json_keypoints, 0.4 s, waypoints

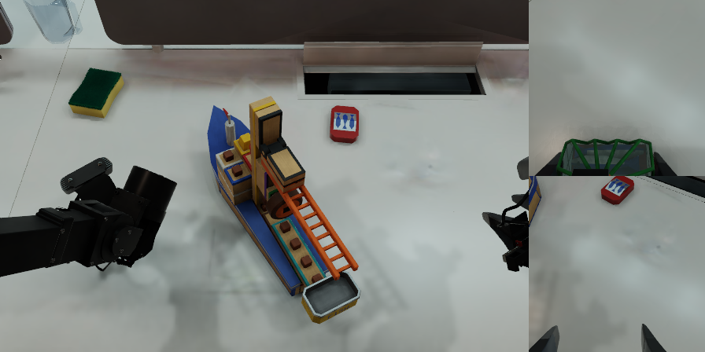R 323 -306 189, 65 40 -64, 53 -85 1, 51. L 385 254 36, 56 46 -69, 64 -77 0, 53. Camera -3 -8 719, 57 2 -82, 3 -100 0
{"right": {"points": [244.8, -354.1, 266.1, 304.2, -276.1, 188.4, 341.7, -336.2, 188.9]}, "left": {"points": [317.8, 197.9, 118.6, 408.2, 225.2, 35.9, 361.5, 281.9, 36.2]}}

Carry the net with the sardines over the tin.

{"right": {"points": [244.7, -354.0, 266.0, 304.0, -275.6, 188.4, 342.0, -336.7, 189.1]}, "left": {"points": [317.4, 197.7, 111.9, 394.9, 240.7, 29.2, 374.0, 266.0, 29.3]}}
